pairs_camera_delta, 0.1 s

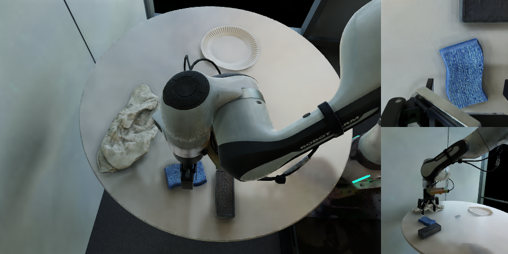R -2 104 671, 1 46 89, -7 89 -46, 88. Camera 717, 0 -45 -89

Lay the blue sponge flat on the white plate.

position x=-15 y=+5 z=+0 rotation rx=+0.4 ry=-0.2 rz=+0.9
